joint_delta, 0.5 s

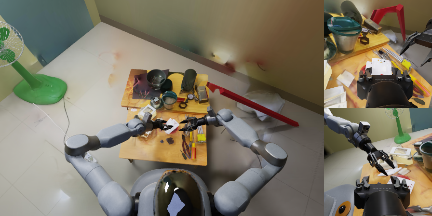R joints 0 36 -59 78 68 -12 -59, 484 -83 165, -3 90 -44, 91 -16 -39, 67. L joints -16 -46 82 -94 -99 14 5, 527 -15 112, 31 -72 -62, -70 -61 36, 62. Camera -20 40 1352, 48 0 -88, -2 -100 -1

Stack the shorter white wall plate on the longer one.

R582540492480312459451499 L463360501547496657333459
